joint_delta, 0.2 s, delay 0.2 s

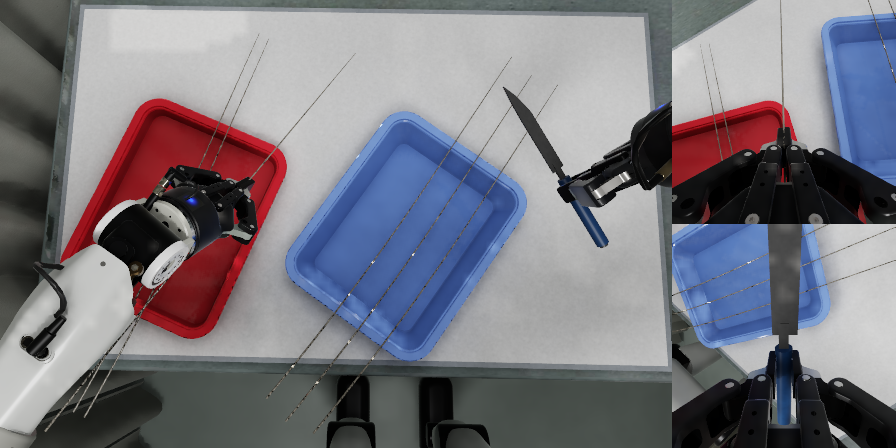R joints -70 -35 78 -77 -7 0 75, 430 -161 216, -11 32 -94, 58 -75 -32, 15. L joints -36 50 -55 -91 -34 -6 -41, 445 243 137, 49 -36 -80, -62 -78 -3, 3. Camera 290 113 837, 15 1 -99, 2 -100 -1

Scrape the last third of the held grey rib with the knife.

R483481515430515544478485 L511504509591494475563497
